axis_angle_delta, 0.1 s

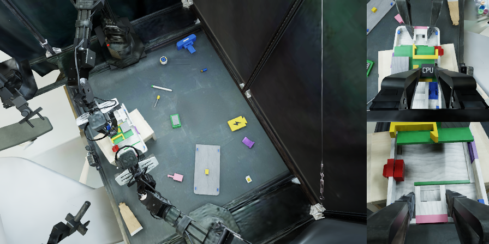R -147 -70 156, -5 85 -52, 100 6 0, 33. L -172 21 199, 4 -57 -82, -100 -8 1, 22. Camera -40 -298 1037, 13 27 -95, 90 -44 0

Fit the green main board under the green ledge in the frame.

right position: 0.0 0.0 0.0; gripper: 0.0
left position: 0.0 -0.8 0.5; rotation: -0.69 0.07 -0.72 2.2; gripper: 0.0
